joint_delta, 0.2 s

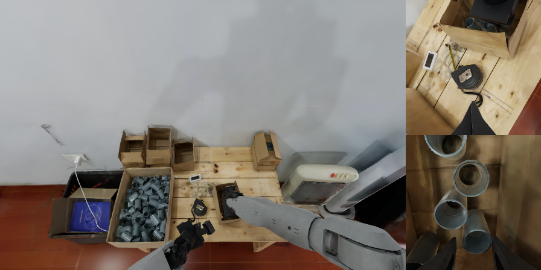R joints -32 -21 85 55 -94 -29 -37, 455 -97 57, 13 -5 -99, 14 -99 7, 36. L joints -6 36 -52 -94 -5 22 -7, 362 74 188, 62 -35 -70, -76 -50 -42, 0. Torso joints -30. Base. Camera 159 60 1084, 60 -1 -80, 0 -100 1

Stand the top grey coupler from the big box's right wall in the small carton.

R500499500507499500495506 L507482487510487531499500 B500500500
